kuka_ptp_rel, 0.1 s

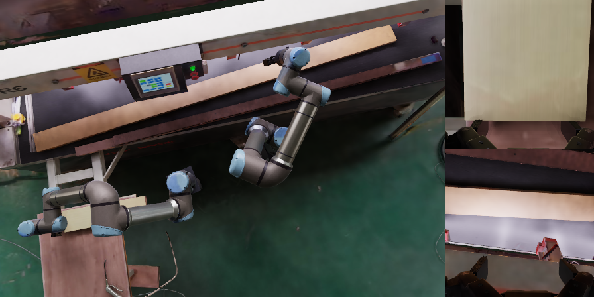R joints 44 -128 111 -94 -71 -40, 366 -375 393, 47 -1 -88, 3 100 0, 88. L joints 165 -50 79 -120 -90 -2, 59 1034 9, 0 0 -100, -98 21 0, 88. Camera -140 110 1701, 14 -6 -99, -38 -92 0

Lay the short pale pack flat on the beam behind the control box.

L: PTP_REL {A1 0.13, A2 -0.66, A3 1.23, A4 -0.54, A5 0.00, A6 -0.29}
